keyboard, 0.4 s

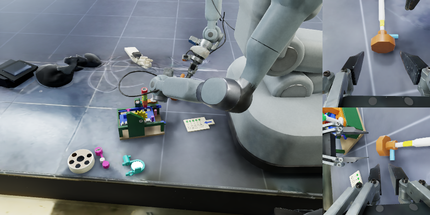R 125 789 1107, -47 69 -55, 14 67 73, 16. L 58 813 1040, 18 69 70, 97 1 -25, 60. Camera 873, 0 65 76, 100 0 0

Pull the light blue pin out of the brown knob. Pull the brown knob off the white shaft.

R> d4 f18 w8 k5 e3 x1 L> r1
